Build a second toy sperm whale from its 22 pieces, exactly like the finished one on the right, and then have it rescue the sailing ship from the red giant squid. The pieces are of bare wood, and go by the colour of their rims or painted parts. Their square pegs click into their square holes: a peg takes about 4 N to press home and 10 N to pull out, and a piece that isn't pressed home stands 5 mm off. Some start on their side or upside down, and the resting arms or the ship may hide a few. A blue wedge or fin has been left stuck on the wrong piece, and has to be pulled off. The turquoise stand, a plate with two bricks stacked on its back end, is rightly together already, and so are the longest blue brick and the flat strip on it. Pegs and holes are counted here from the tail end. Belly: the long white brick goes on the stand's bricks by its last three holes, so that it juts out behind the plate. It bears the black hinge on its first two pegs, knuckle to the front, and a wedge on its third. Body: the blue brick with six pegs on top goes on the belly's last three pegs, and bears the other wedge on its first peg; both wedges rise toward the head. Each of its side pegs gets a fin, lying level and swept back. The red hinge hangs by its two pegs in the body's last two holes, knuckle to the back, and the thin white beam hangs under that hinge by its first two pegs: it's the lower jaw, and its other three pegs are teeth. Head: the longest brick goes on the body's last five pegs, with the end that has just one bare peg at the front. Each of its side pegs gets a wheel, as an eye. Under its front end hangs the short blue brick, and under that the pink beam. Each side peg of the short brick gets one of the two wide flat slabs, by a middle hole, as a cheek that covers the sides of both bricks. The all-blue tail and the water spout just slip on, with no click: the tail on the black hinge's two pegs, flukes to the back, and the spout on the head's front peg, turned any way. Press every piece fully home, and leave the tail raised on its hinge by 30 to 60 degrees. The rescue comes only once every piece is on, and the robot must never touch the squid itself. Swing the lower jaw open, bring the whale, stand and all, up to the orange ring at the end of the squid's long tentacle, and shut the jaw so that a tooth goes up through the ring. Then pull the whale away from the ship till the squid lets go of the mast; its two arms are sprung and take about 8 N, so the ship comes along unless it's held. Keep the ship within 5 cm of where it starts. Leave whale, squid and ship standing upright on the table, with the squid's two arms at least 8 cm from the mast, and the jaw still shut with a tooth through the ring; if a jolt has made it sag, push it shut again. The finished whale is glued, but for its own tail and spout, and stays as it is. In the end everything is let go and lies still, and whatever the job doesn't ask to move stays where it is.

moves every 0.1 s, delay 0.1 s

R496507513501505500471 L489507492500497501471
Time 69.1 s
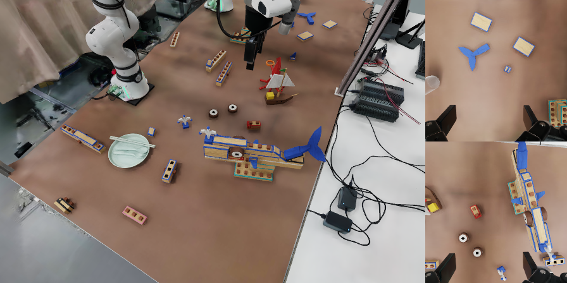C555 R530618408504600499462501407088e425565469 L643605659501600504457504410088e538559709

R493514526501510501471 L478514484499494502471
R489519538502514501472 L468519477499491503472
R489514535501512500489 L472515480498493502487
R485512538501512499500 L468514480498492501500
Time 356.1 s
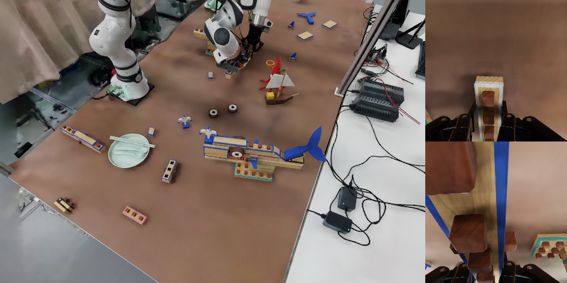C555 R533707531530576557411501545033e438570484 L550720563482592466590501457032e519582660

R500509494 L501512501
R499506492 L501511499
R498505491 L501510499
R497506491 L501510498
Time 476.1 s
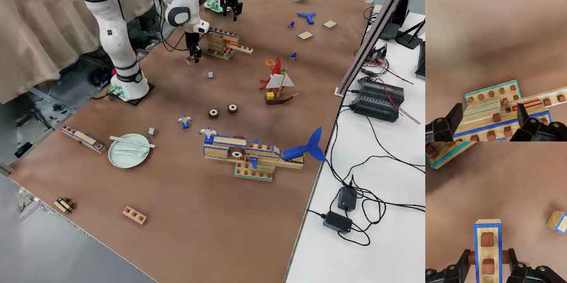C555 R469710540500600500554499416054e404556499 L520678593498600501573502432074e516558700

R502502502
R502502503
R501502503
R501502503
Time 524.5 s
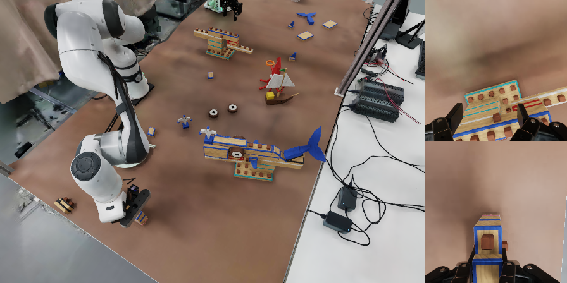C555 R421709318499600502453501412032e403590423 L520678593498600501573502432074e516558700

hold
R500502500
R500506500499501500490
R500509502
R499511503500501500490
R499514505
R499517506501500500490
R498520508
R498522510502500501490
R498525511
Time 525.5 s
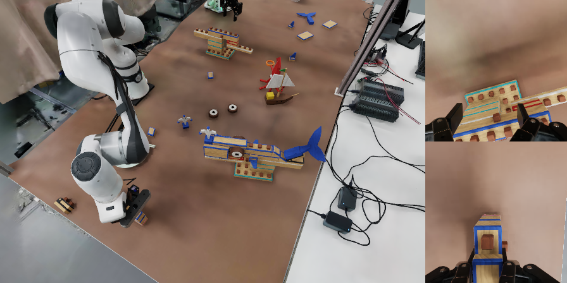C555 R421709318499600502452501412032e403590423 L520678593498600501573502432074e516558700

R497527513503500501490
R497526513
R497527514503500501490
R500500500500500500490
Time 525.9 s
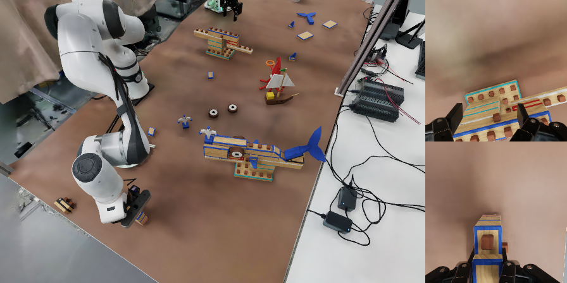C555 R421710318499600502452501412032e403590423 L520678593498600501573502432074e516558700

hold
R500499500
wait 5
R499498501499500497490
R497497502497500495490
R495495503495500490490
R493493505492500486490
R491492508491499484490
R489491512491498485490
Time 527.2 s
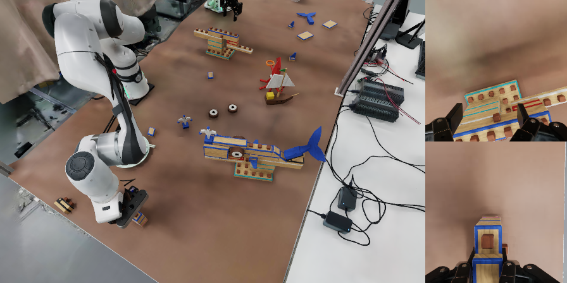C555 R421710317510599496451502413032e399588424 L520678593498600501573502432074e516558700

R490492513492498488490
R490492515493498489490
R490492515493498489490
R492494515494498492490
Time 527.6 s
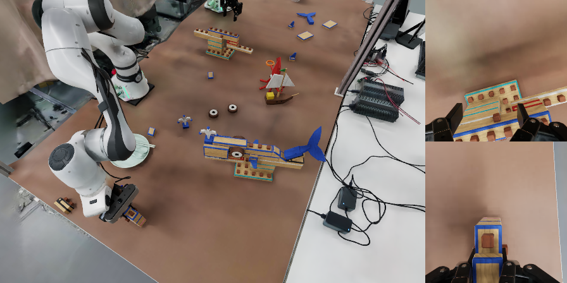C555 R419708317521597490451502413032e394585426 L520678593498600501573502432074e516558700

R494495514496498495490
R495496513497498497490
R496496513498498498490
R496496513
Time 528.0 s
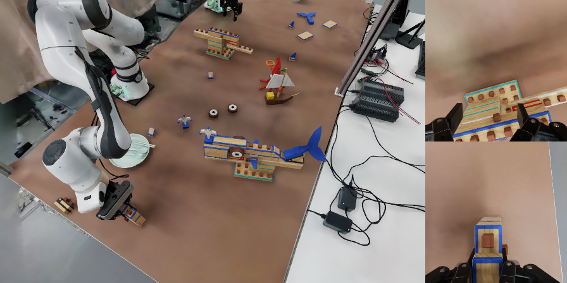C555 R418708318524596488451501413032e392583427 L520678593498600501573502432074e516558700

R496496512
R497497512
R497497511
R499497509
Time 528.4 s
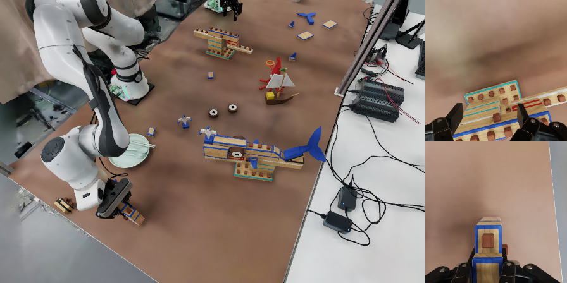C555 R417708319525596487452500412032e391582428 L520678593498600501573502432074e516558700

R502497506
R503497502
R504497499
R503497497
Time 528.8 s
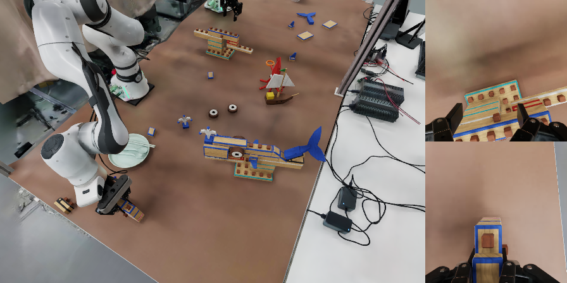C555 R417708322525596488453501412032e390581429 L520678593498600501573502432074e516558700

R502497496
R501498496
R501498496
R501499496
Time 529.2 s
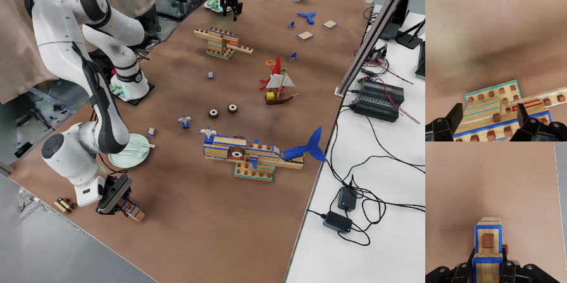C555 R417707321525596488453501412032e390581429 L520678593498600501573502432074e516558700

R501499497
R501500497
R501500498
R501501498
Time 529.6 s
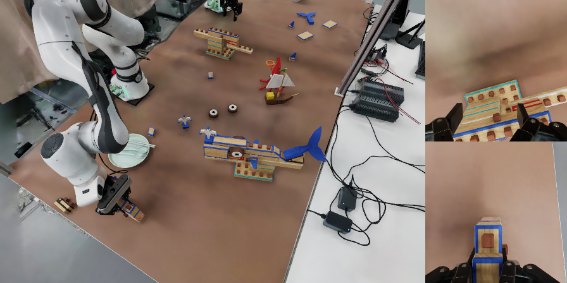C555 R417707321525596487453501412032e390581429 L520678593498600501573502432074e516558700

hold
R501502499
R501502499
R500502499
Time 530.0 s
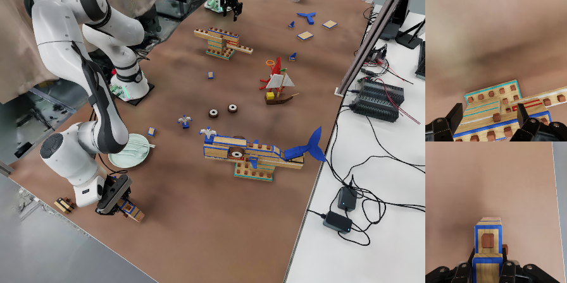C555 R417706321525596488453501412032e390581429 L520678593498600501573502432074e516558700

R500502499
R500502499
R500501500
R500500500
R499500500500500500520
R499500500500500500520
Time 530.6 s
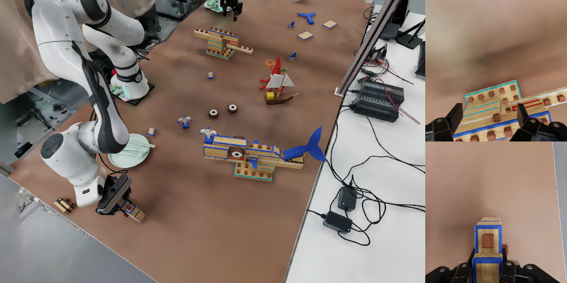C555 R418706321525596488453501412032e390581429 L520678593498600501573502432074e516558700

R499500500500500500520
R499500500500500500514
R499501502
R499502503
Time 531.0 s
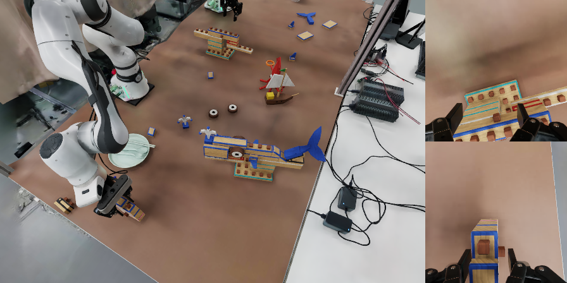C555 R418706321525596487453501412052e390581429 L520678593498600501573502432074e516558700

R498502502
R498502502
R498502502
R498502502
R499502502
R499501502
R500481502
R500461501
R487465508502500504507
R473473516503500508507
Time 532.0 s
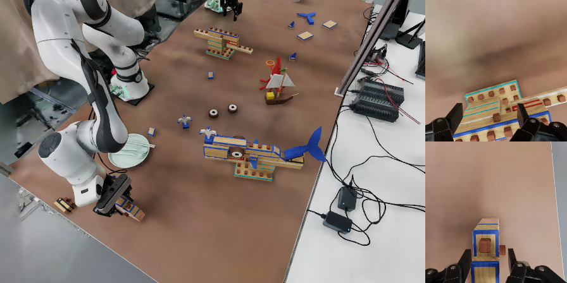C555 R418702321526596488453502412052e390579430 L520678593498600501573502432074e516558700

R462489522505500511507
R456502527506500514500
R455508530507500515500
R457508530506500515500
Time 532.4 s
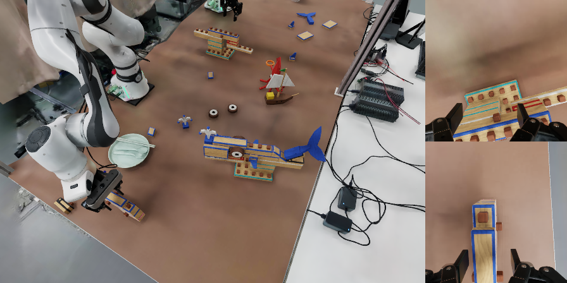C555 R404702327515599494452502412059e390576433 L520678593498600501573502432074e516558700

R458508530506500514500
R460507529506500514500
R466504526505500512500
R478509518503500509500
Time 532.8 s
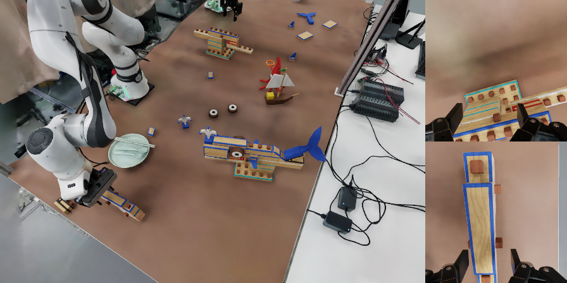C555 R394706332505600500452502413059e390576434 L520678593498600501573502432074e516558700

R489512512501499506500
R495510507500499504500
R497512503499499504500
R496513499498499504500
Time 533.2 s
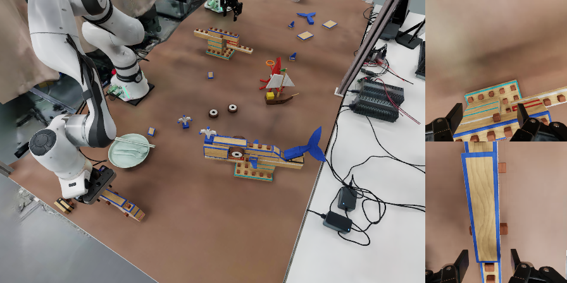C555 R392709336503600502451503413059e391577433 L520678593498600501573502432074e516558700

R496515497498499504500
R496515497498499504500
R496511497498499504500
R496510496498499503500
